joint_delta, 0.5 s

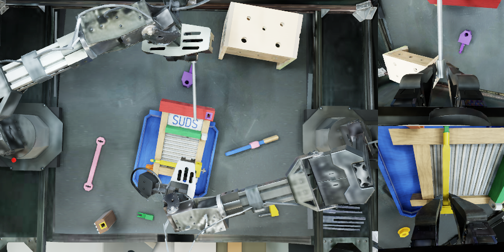R joints 19 34 -19 -18 86 34, -89 -15 81, 37 -9 -93, 91 -16 38, 10. L joints 26 18 -19 -8 69 -59, 193 -19 227, 3 -39 -92, 9 92 -39, 13. Camera -4 -1 859, 5 -2 -100, 1 -100 2

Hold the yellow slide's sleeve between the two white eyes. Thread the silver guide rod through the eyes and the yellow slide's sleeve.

R499492500497499505490 L453600371519523547487
